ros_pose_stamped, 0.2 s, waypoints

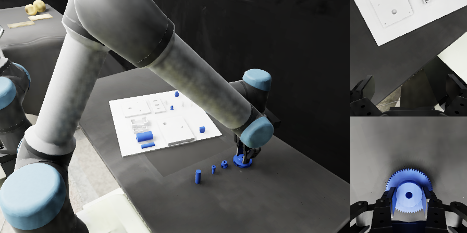R 599 -299 31, 0 0 -100, -31 -95 0, 31. L 331 247 315, -1 -1 -100, -67 -74 1, 85. Camera 19 -702 660, 49 66 -57, 81 -59 0
right_pose: {position: {x: 0.5990, y: -0.2992, z: 0.0314}, orientation: {x: 0.987, y: -0.158, z: 0.001, w: 0.002}}
right_gripper: {position: 0.0312}
left_pose: {position: {x: 0.3310, y: 0.2474, z: 0.3148}, orientation: {x: 0.933, y: -0.359, z: -0.001, w: 0.006}}
left_gripper: {position: 0.0850}

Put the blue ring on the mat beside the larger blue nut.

right_gripper: {position: 0.0501}
